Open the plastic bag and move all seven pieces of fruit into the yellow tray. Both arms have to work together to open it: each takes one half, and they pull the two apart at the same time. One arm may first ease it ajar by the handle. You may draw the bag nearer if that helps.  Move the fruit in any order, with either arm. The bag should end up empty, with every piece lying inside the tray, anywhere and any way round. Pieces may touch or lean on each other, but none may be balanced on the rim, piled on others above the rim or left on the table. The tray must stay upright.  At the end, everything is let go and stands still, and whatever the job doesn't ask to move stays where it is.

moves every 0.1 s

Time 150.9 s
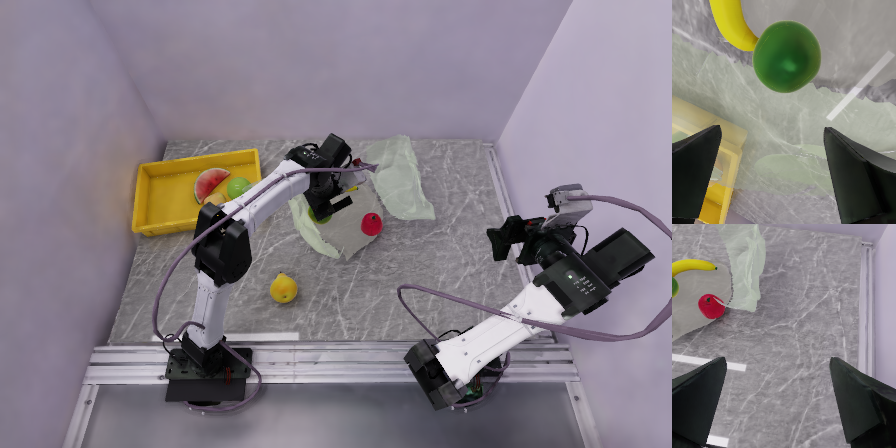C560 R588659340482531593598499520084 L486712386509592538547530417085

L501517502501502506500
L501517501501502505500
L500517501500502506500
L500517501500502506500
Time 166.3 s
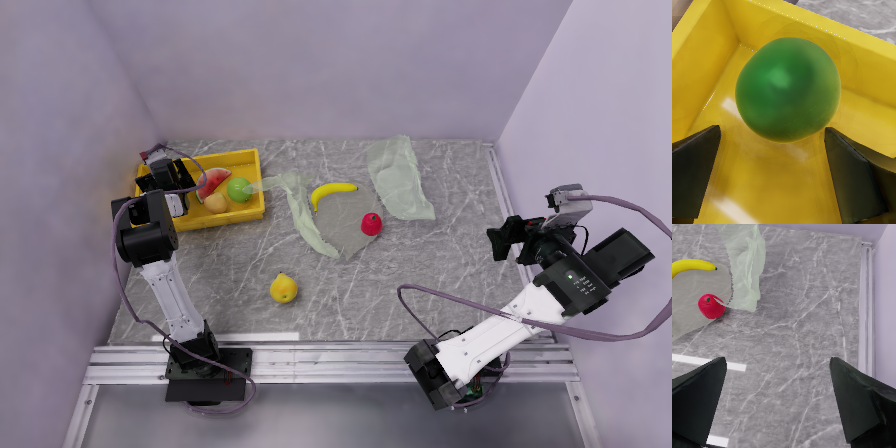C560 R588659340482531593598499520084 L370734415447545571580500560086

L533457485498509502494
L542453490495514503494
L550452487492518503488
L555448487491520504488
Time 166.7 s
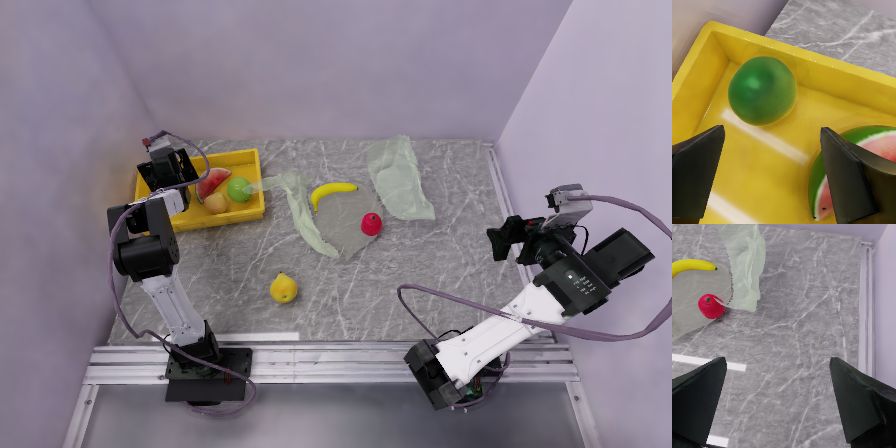C560 R588659340482531593598499520084 L379718415453542577586502551076

L556448488491522505488
L556450489490523505489
L559453492491525506488
L562454493492526506490
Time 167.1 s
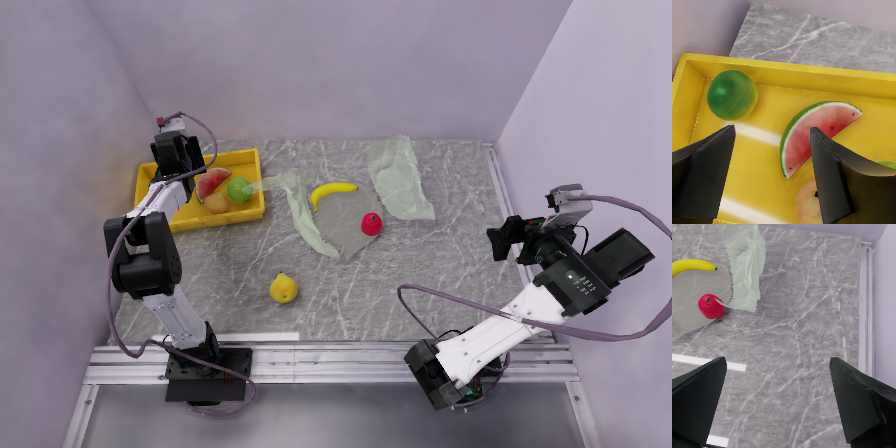C560 R588659340482531593598499520084 L394702414467543584594509533060

L560463492493525506492
L557471492493524506500
L547479491494520505500
L546483491494520505500
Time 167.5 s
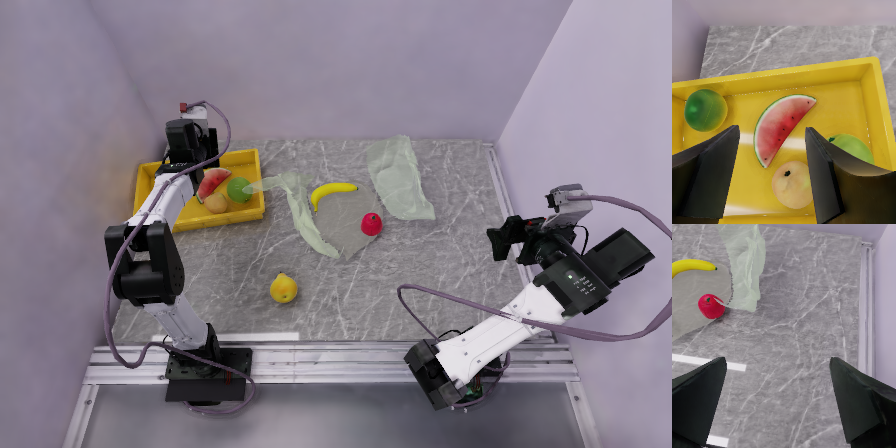C560 R588659340482531593598499520084 L409694415483546587598515512055

L548482491495520505500
L544481492496518505500
L547480492497520505500
L548480491497520505500
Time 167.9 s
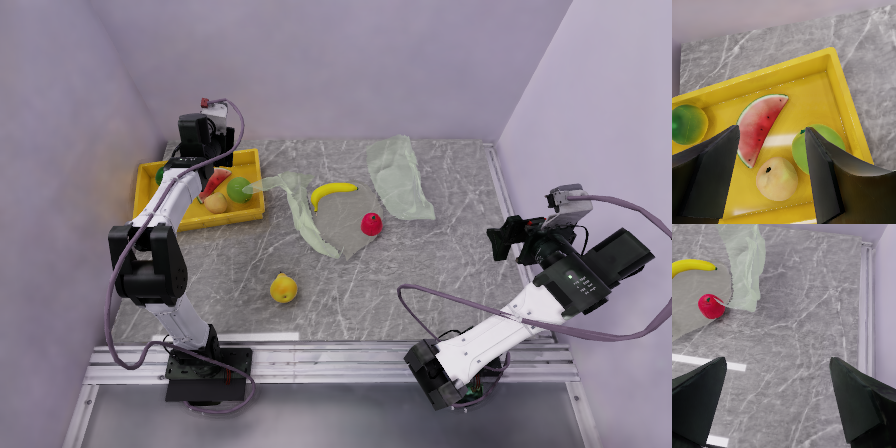C560 R588659340482531593598499520084 L420691415495548587598520495055

L541483490497518504500
L545485490497519505500
L548487490497521505500
L542490491497518504500
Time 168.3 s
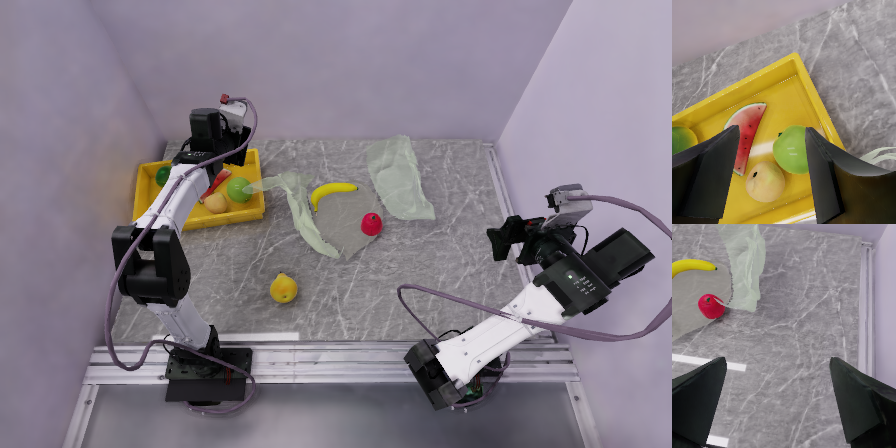C560 R588659340482531593598499520084 L432687415507550587595524478055

L546492491496520505500
L547497492495520505500
L541502492494518505500
L546508492493520505500
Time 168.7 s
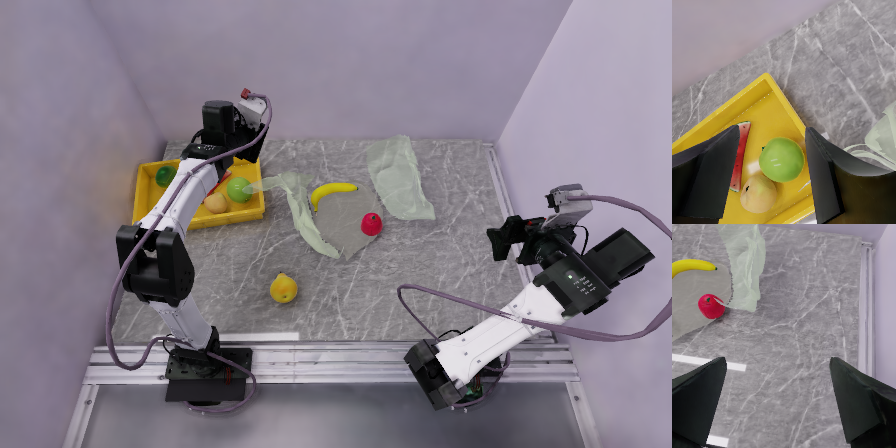C560 R588659340482531593598499520084 L444683415519550585589528463055

L548514491491521506500
L541513492492518505500
L546512492493520505500
L547513490493521505500
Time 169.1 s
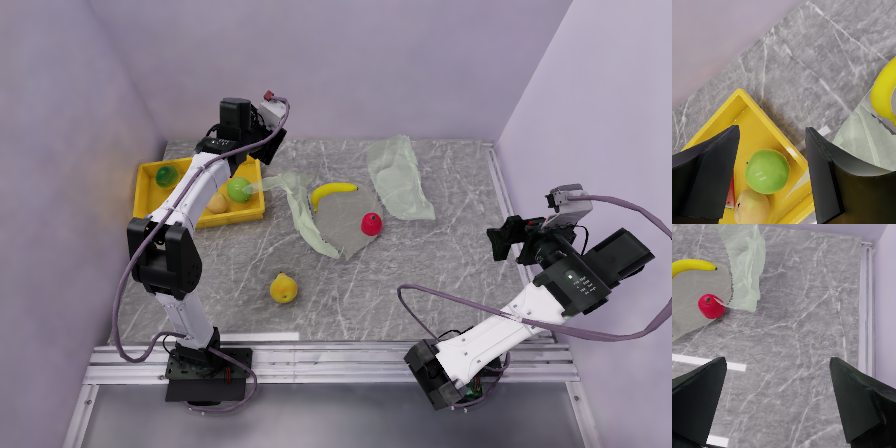C560 R588659340482531593598499520084 L455684415530554579580530449055

L540512491493518505500
L545514490493520505500
L546517489493520506500
L541516490493519505500
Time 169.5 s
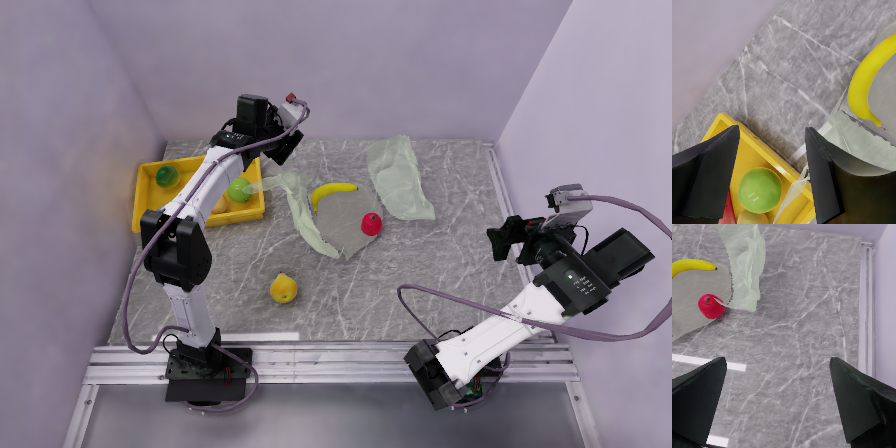C560 R588659340482531593598499520084 L467686416540557572569532436055

L544520489493520505500
L544523489493520506500
L541522489494519505500
L543527490494519505500
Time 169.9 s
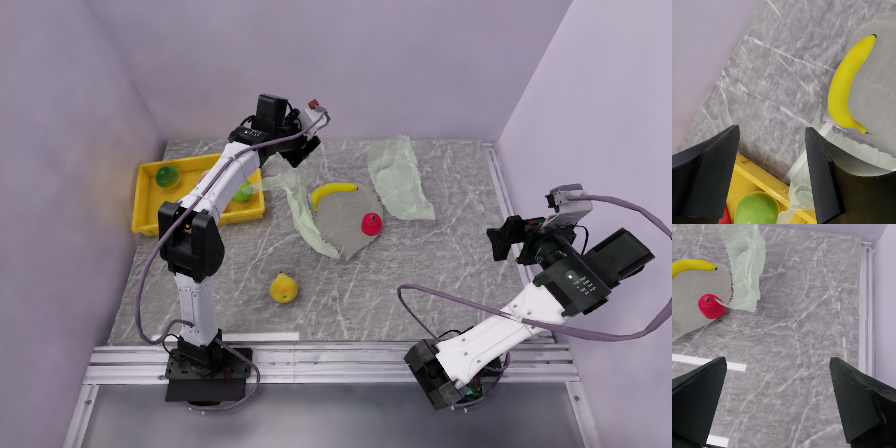C560 R588659340482531593598499520084 L478690417548561563557534425055

L543530489494519505500
L542530491495519505500
L541535490495518504500
L539538489494518504500
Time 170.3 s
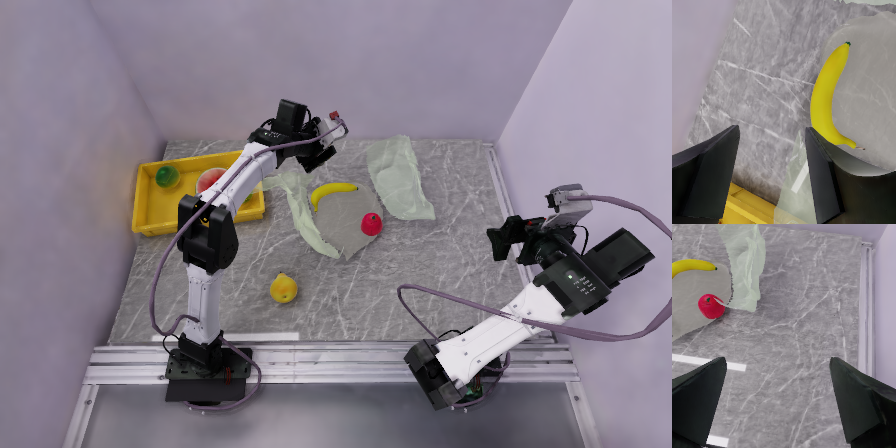C560 R588659340482531593598499520084 L489698417554564555543534417055

L537540489494517504500
L536540490495516504500
L533538489495515504500
L530534487495514503500
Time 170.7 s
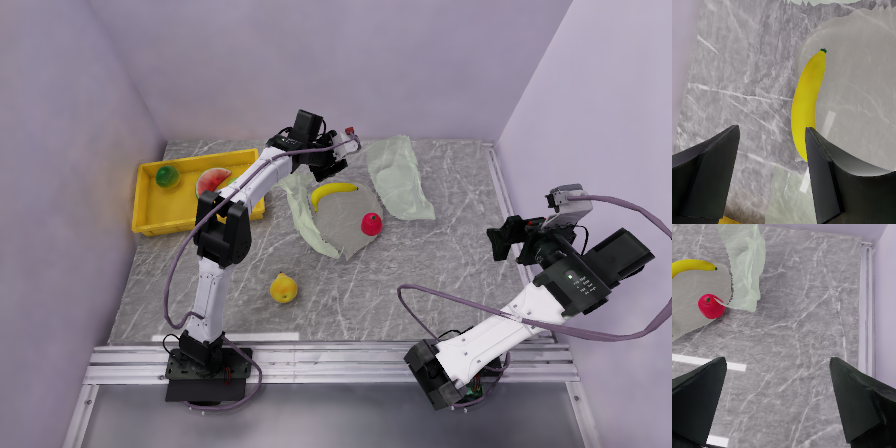C560 R588659340482531593598499520084 L497710417557568546532533411055

L526526489495513502500
L520519489495510501500
L517515489496508501500
L515515487495507501500
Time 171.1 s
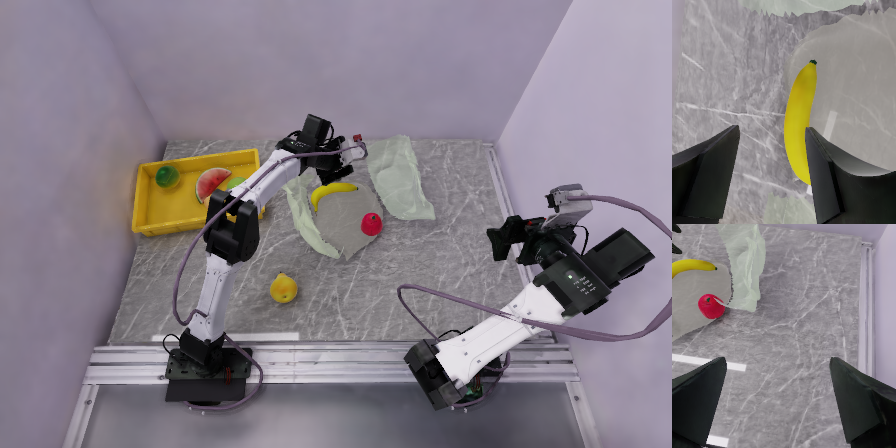C560 R588659340482531593598499520084 L502715418559569542525534409055

L515515486495507501500
L515516487495507501500
L514516487494506501500
L513515487494506501500
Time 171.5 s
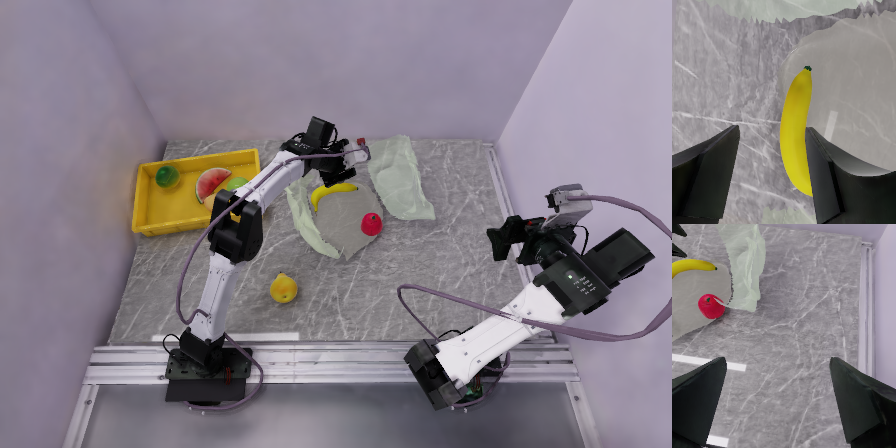C560 R588659340482531593598499520084 L504717418560569541523534409055

L513514487494506501500
L512514486494506501500
L510512485494505501500
L508510485494505501500
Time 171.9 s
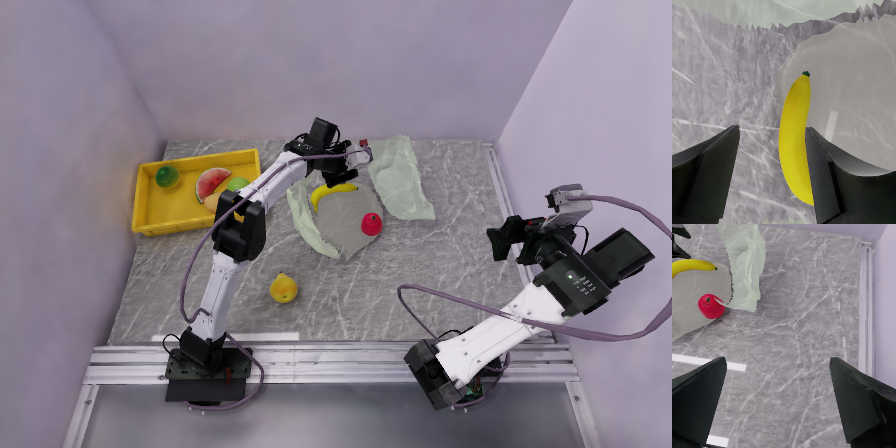C560 R588659340482531593598499520084 L506719419560570539521533408055

L507508485494504500500
L507507486495504500500
L506508486495504500500
L506508487495503501500
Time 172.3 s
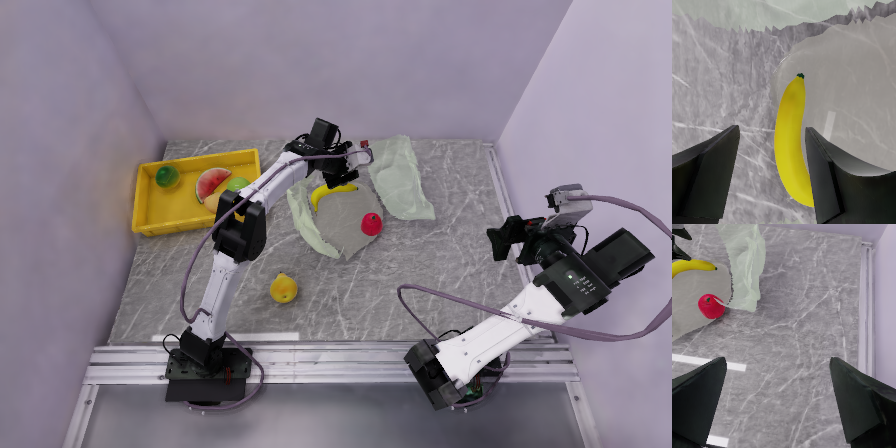C560 R588659340482531593598499520084 L507719417561570537520532407055

L504507489496503501500
L501506493497501501500
L499503498
L498501501
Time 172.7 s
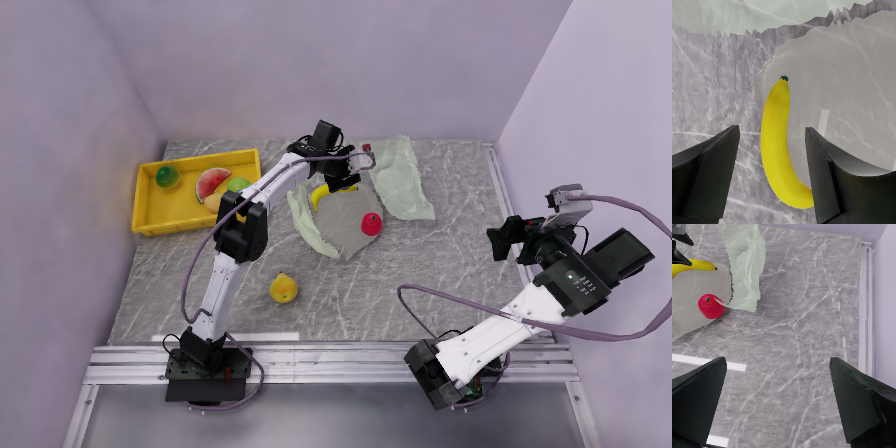C560 R588659340482531593598499520084 L508721415561572534518529406055

L498501502
L498501502
L498501502
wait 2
L502507504501500499494
L504514507503500499494
L505524508502500499493
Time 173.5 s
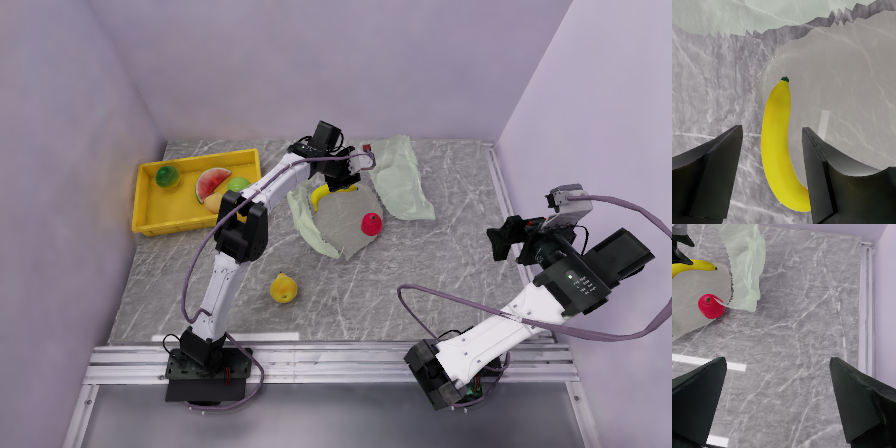C560 R588659340482531593598499520084 L508722415561571534518529406049

L505530508
L503526507
L502522507
L502516506
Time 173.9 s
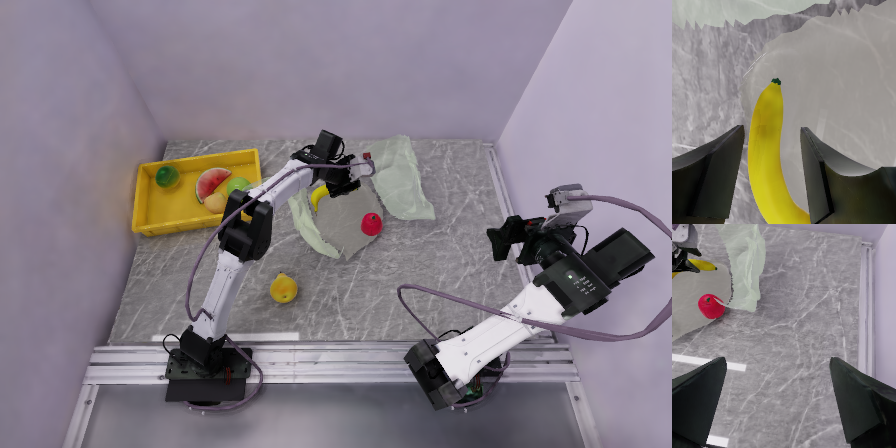C560 R588659340482531593598499520084 L509731416561572533517528406047

L503510507502500499500
L503510506
L502511506
L502507507
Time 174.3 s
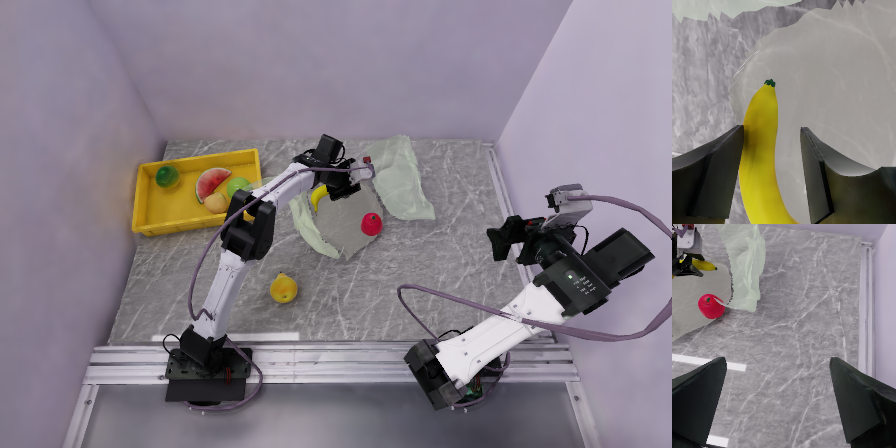C560 R588659340482531593598499520084 L509736417561573532517528405047

L503503508
L502503507
L502504507
L502502506
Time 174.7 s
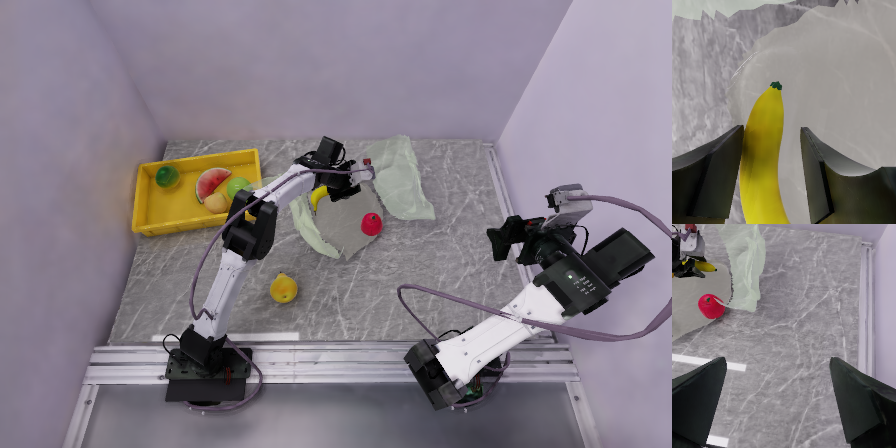C560 R588659340482531593598499520084 L509738417561573532517528406047

L502499506
L501496506
L501497505
L502497505
L501497505
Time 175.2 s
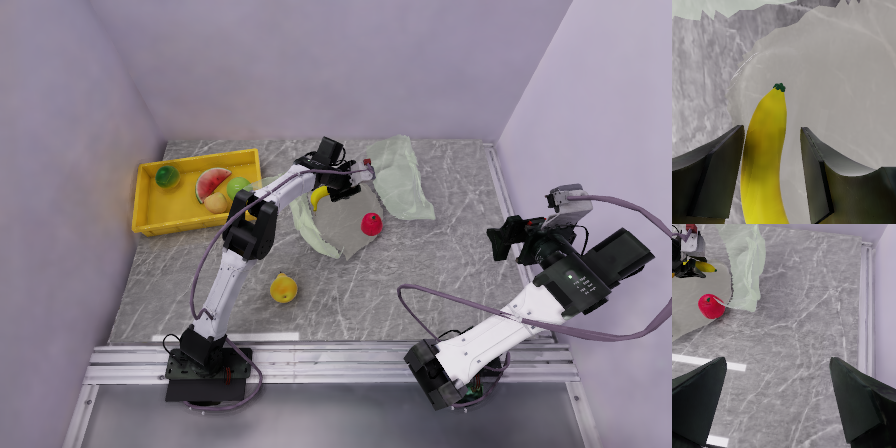C560 R588659340482531593598499520084 L509738418561572533517529406047

L501497505
L501497504
L500497503
L500497502
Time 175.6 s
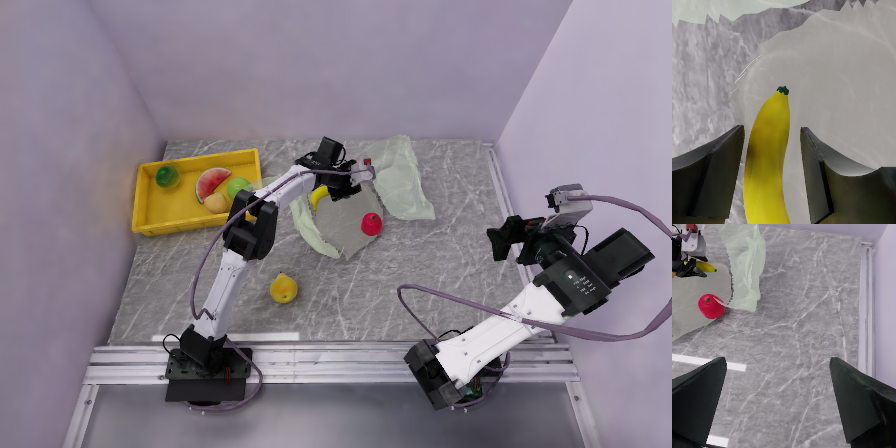C560 R588659340482531593598499520084 L510738419561571534517530406047

L499497501
L500498501
L500498501
L499498501
L499498501
L499498501
L500498501
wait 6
L500501499499500501494
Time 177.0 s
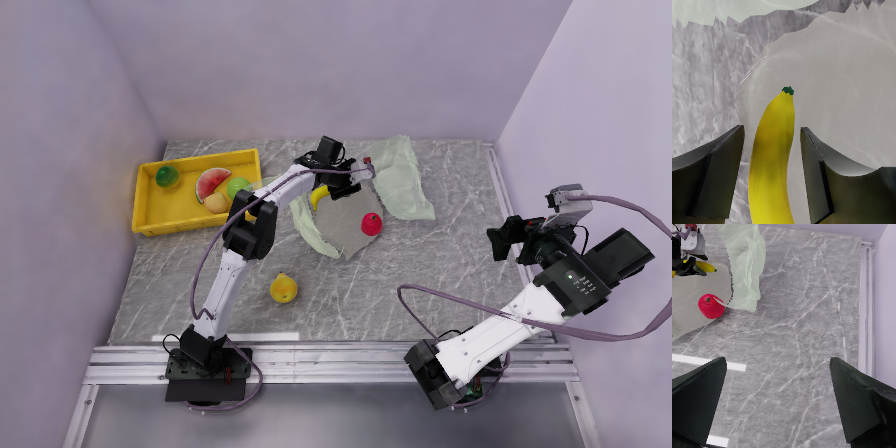C560 R588659340482531593598499520084 L510737419562571534517530406046

L500501499499500501494
L500501499499500501488
L499504497498500501488
L498506496498500501488
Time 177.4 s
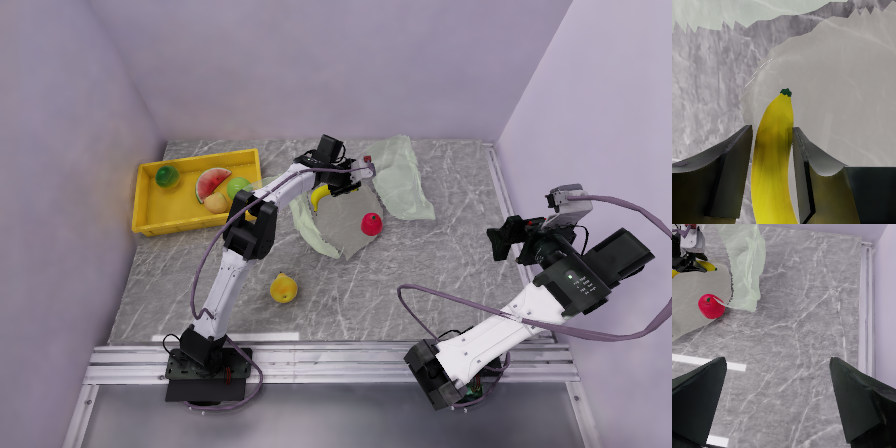C560 R588659340482531593598499520084 L510736420562571535517531406032

L498505496498500501488
L499504497499500501488
L499503497499500501488
L499504498499500501488
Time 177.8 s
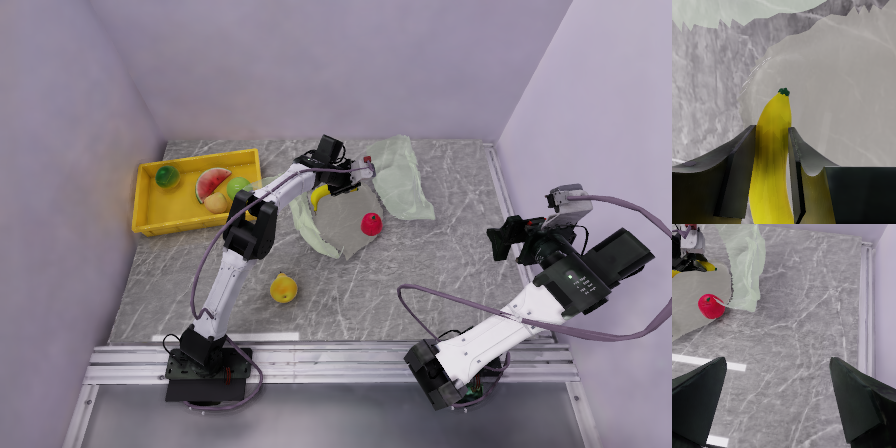C560 R588659340482531593598499520084 L510737419562571534517530406026

L499503498499500501488
L499503498499500501494
L499503498499500501494
L498498495498500501494
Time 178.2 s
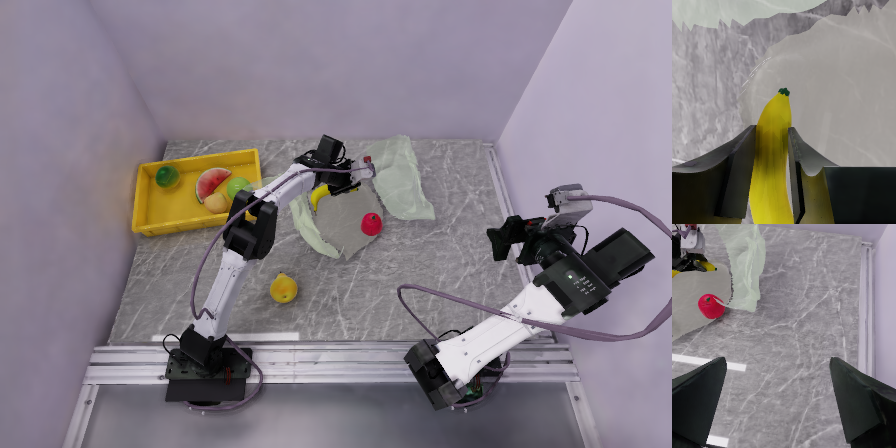C560 R588659340482531593598499520084 L510737419562571534517530406026

L497492491496500502504
L497479488496500502500
L497466486496500502500
L500456489499500500500
L502445495503500498500
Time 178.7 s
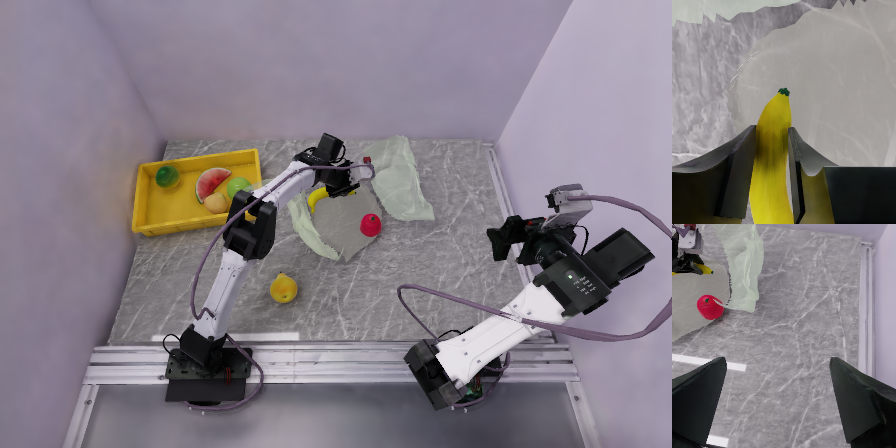C560 R588659340482531593598499520084 L508737416559576529516524404026

L504446501506499496500
L506446504508499495500
L506449506509499495500
L506452506508499495500
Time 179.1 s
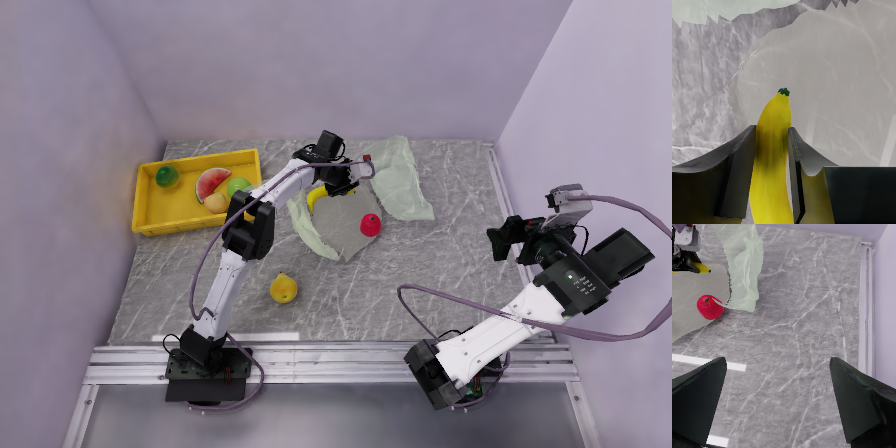C560 R588659340482531593598499520084 L507734415558576528516523404026

L506456506508499495500
L506457506508499496500
L507458506508499495500
L506465506507500496500
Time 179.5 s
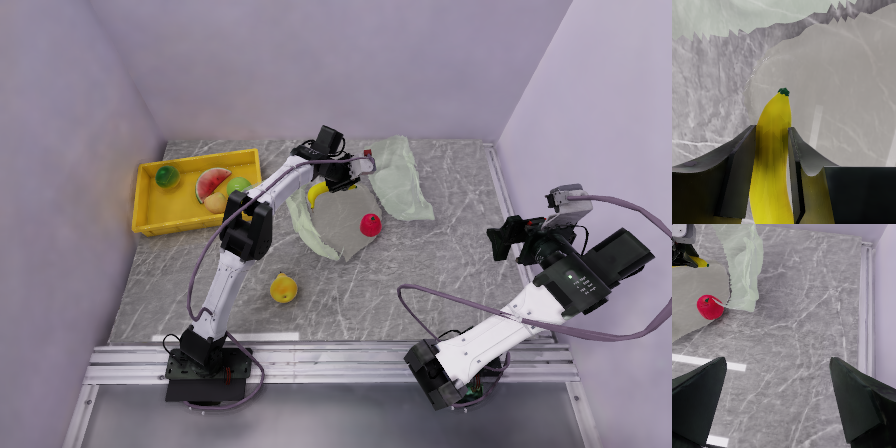C560 R588659340482531593598499520084 L509726416560573531517527405026

L503480504504499498500
L501496504
L498511501
L498515500
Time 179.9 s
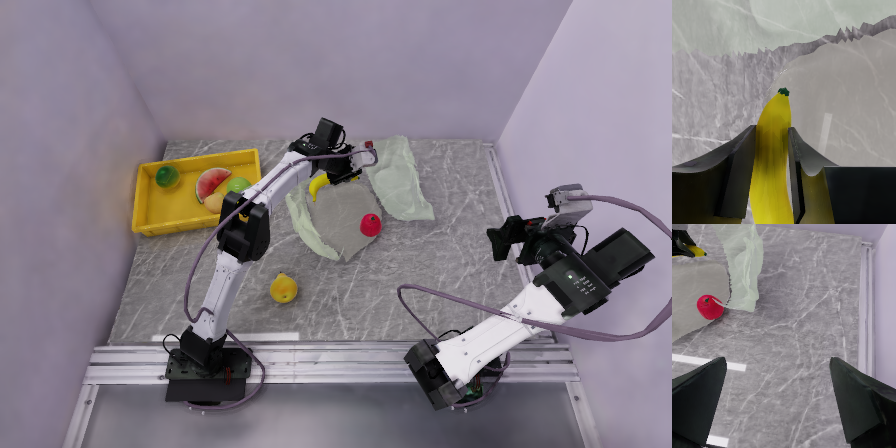C560 R588659340482531593598499520084 L510719417562570535518531407026

L498515500
L498515500
L499515499
L499515499
L499514499
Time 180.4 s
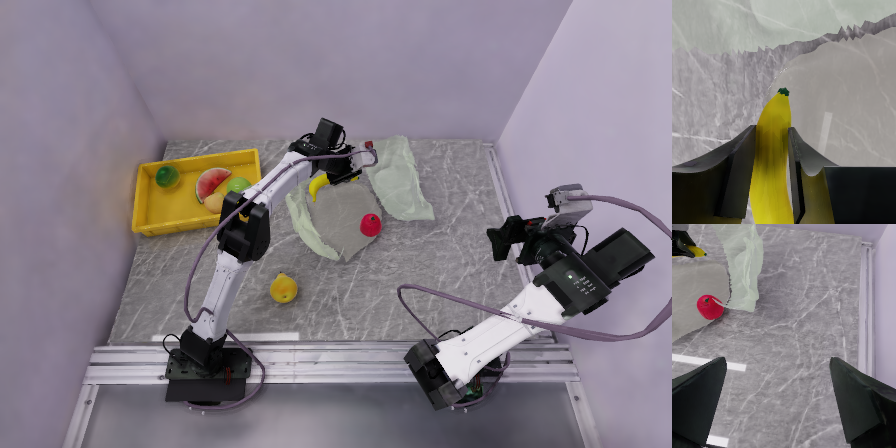C560 R588659340482531593598499520084 L509720417561571535518530407026

L499513499
L499509499
L499503499
hold
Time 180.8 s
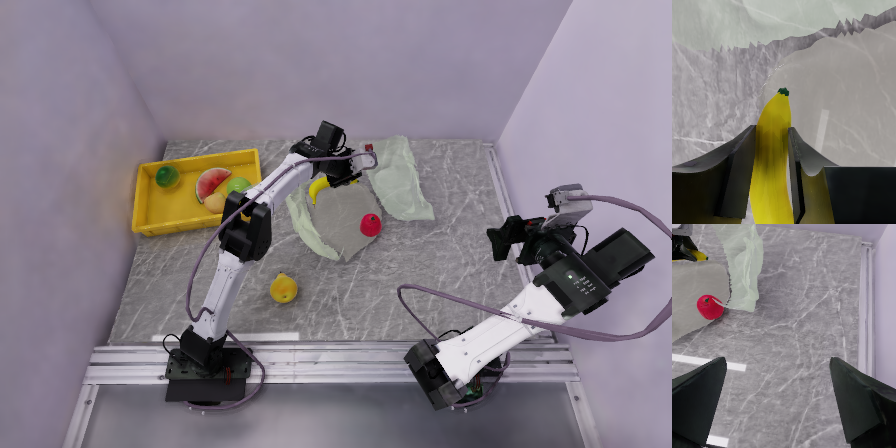C560 R588659340482531593598499520084 L509723417561572534518529406026

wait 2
L498494496498501501500
L496490493497501502500
L495473493498500501500
L496458496
L492439500504500496500
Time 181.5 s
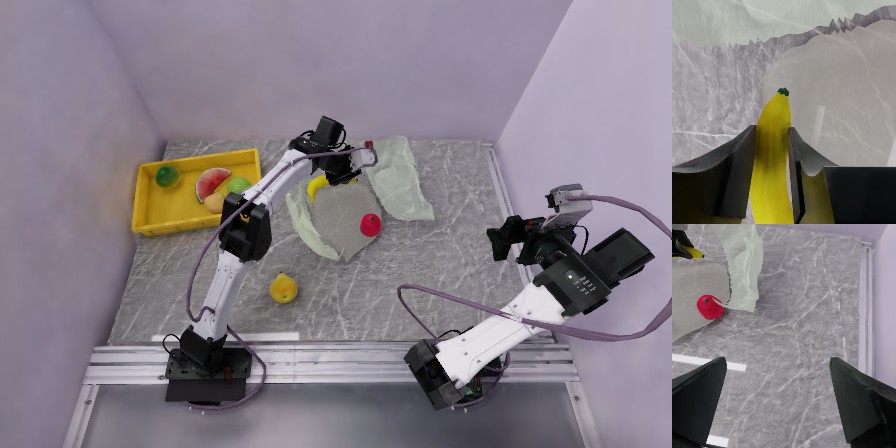C560 R588659340482531593598499520084 L509717416560573533518528406026

L487427501508499494500
L478428495508498493500
L471417492510498492500
L475423493510498492500
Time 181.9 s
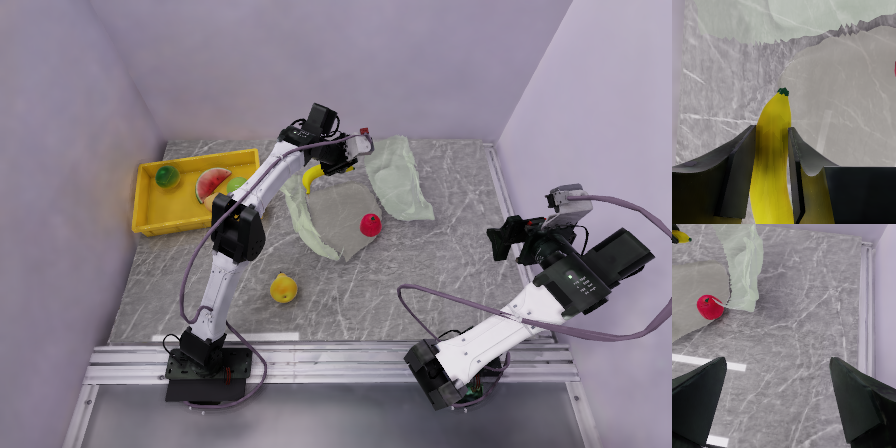C560 R588659340482531593598499520084 L504704415561569538521532408026

L476417492512499491500
L476422487511500491500
L471428481510500491500
L463425479511499491500
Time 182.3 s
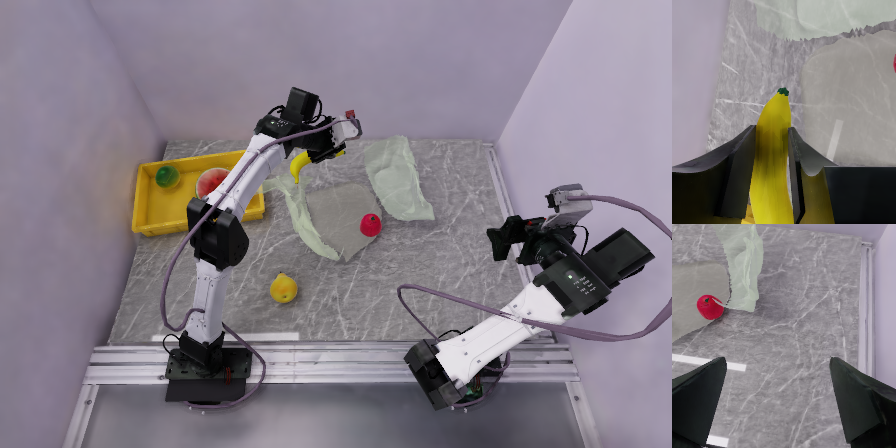C560 R588659340482531593598499520084 L496687412563563544525537411026

L472436485511500492500
L467436487512500493500
L463443486512500494500
L456457486508500496500
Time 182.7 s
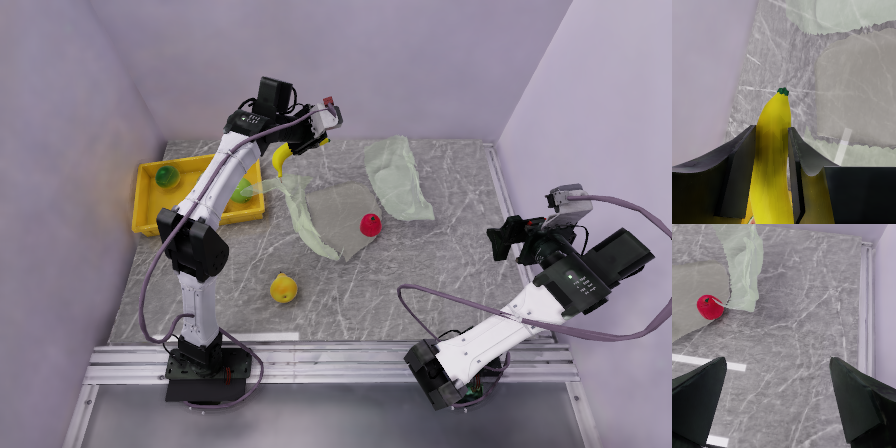C560 R588659340482531593598499520084 L485673408564557551531542414026

L451460488508499497500
L454459489509500497500
L457469487506501499500
L457477487504501500500
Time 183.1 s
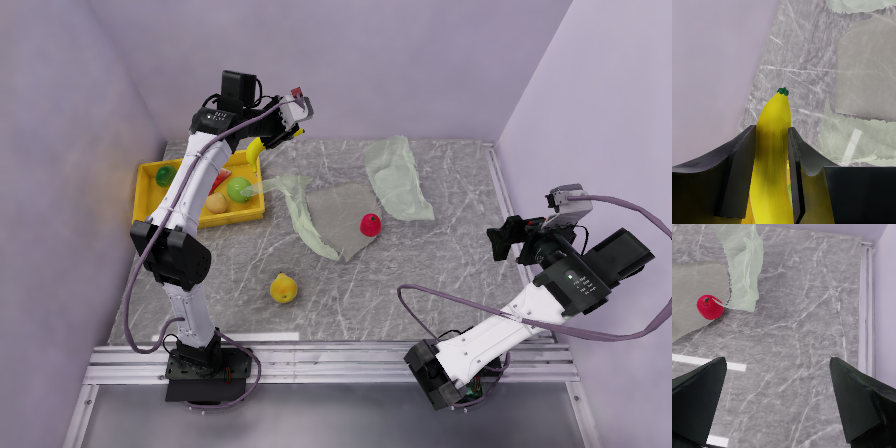C560 R588659340482531593598499520084 L470665407562553557536546419026

L457481488502501500500
L455485488501500500500
L455487487501500500500
L456486486502500500500
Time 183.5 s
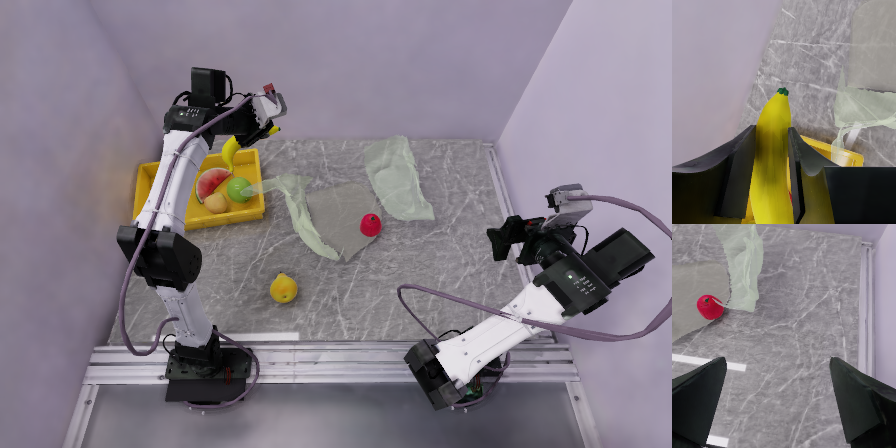C560 R588659340482531593598499520084 L455665407559555560539545420026

L457486486502500499500
L457487486501500499500
L458489487501501499500
L459491487501501499500
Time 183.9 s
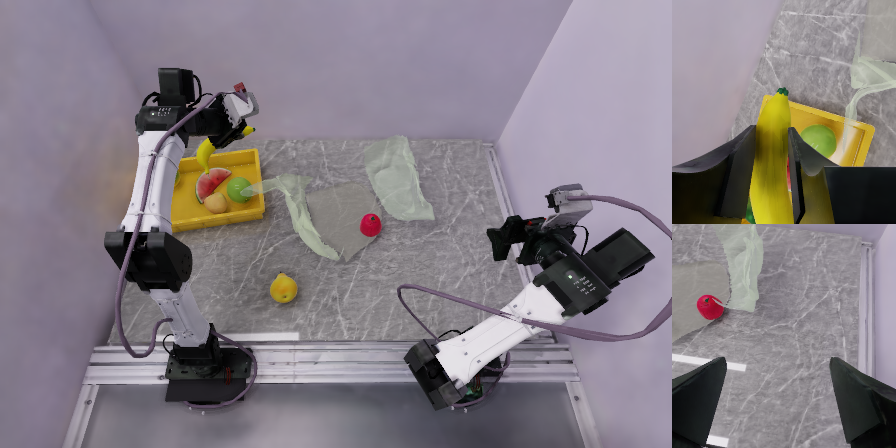C560 R588659340482531593598499520084 L440665406555556562544544421026

L460491488502501499500
L461490490502500499500
L461493492502500498500
L461496494502500498500
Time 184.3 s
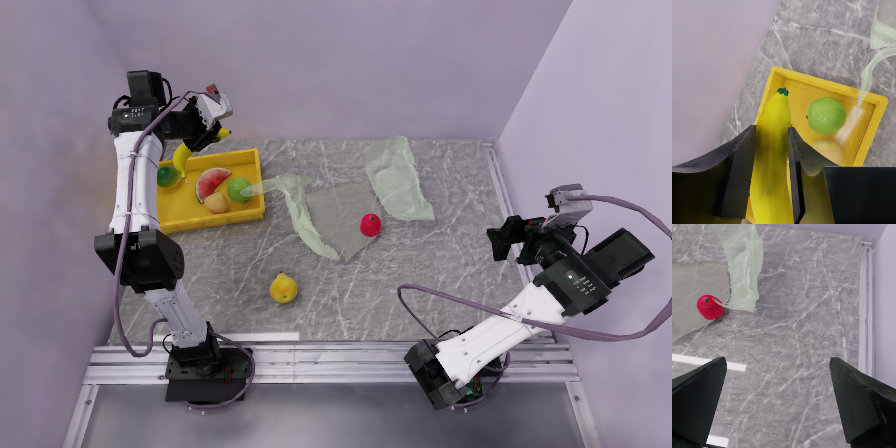C560 R588659340482531593598499520084 L425666404552557564548543423026

L461499497502500498500
L462506501502500498500
L464512504501499497500
L464515506501499497500
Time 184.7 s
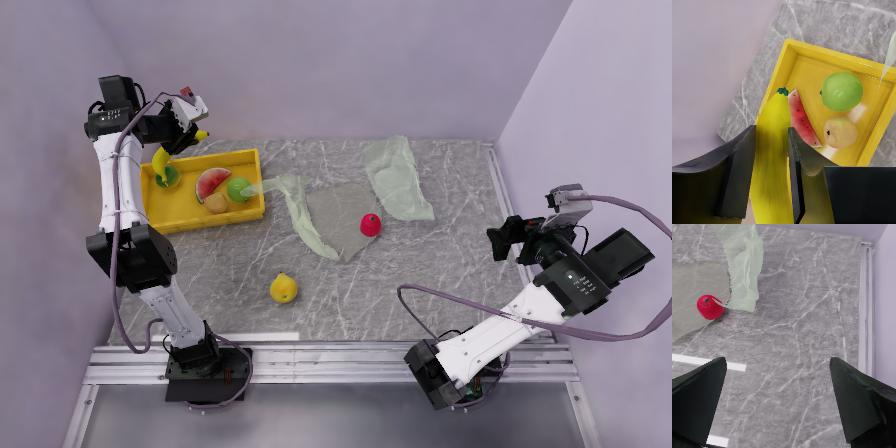C560 R588659340482531593598499520084 L411669404548557567553542426026

L477511505501501497500
L479516508501501498500
L479520510501501498500
L474525512502500497500
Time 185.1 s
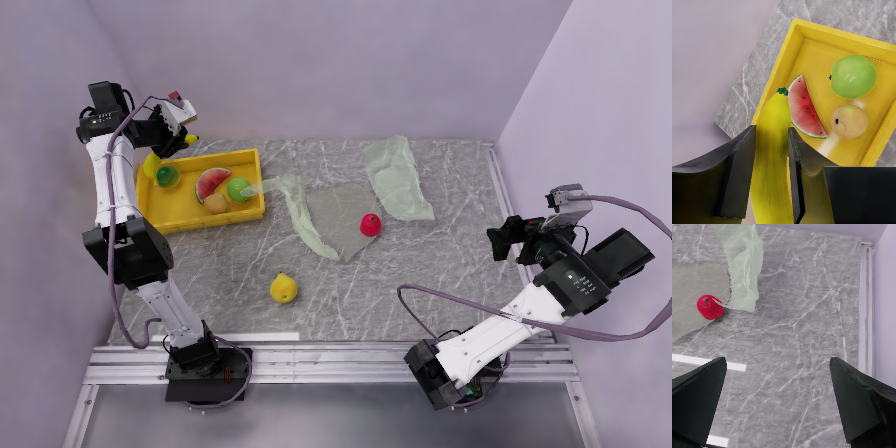C560 R588659340482531593598499520084 L404674406546557567556540427026

L478520510502501497500
L479524512502501497500
L483525514502501498500
L482529515502501498500
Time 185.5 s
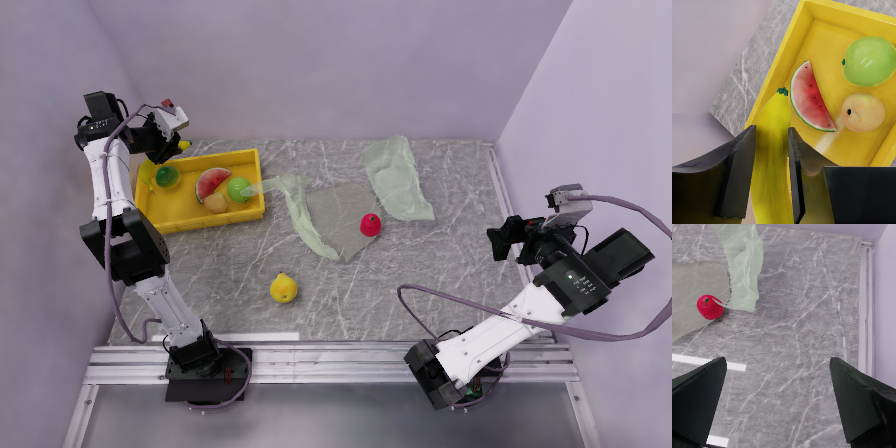C560 R588659340482531593598499520084 L396683409545558568558539429026

L480536515501500497500
L478540515501500497500
L480541514501500497500
L482539513502501498500
